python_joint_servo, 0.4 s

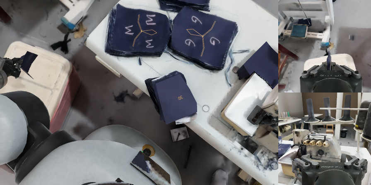R joints -124 79 66 122 26 2 -37, 296 -353 207, 94 22 -27, 22 -97 -1, 102. L joints -45 37 151 -83 -61 -13 -11, 81 610 -110, 49 28 -82, 21 -96 -20, 9. Camera 100 35 1043, 14 12 -98, 63 -78 0
right.servo_j([-2.164, 1.381, 1.146, 2.136, 0.458, 0.028, -0.638])
right.gripper.move(0.102)
left.servo_j([-0.784, 0.641, 2.631, -1.457, -1.063, -0.220, -0.200])
left.gripper.move(0.009)

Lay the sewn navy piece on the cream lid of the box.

left.servo_j([-1.198, 0.879, 2.642, -0.973, -1.050, -0.065, -0.076])
left.gripper.move(0.000)
